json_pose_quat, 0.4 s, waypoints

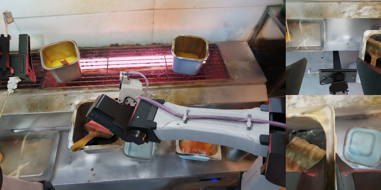R 228 78 279, 69 18 -71, 0 -97 -25, 12. L 276 331 454, 46 -2 -89, 1 -100 2, 87. Camera -63 19 850, 56 -3 -83, -5 -100 0
{"right": {"position": [0.228, 0.078, 0.279], "rotation": [0.116, -0.922, 0.046, -0.366], "gripper": 0.012}, "left": {"position": [0.276, 0.331, 0.454], "rotation": [0.011, 0.971, 0.007, 0.237], "gripper": 0.087}}

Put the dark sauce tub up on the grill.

{"right": {"position": [0.307, 0.017, 0.353], "rotation": [0.110, -0.915, 0.091, -0.378], "gripper": 0.000}}
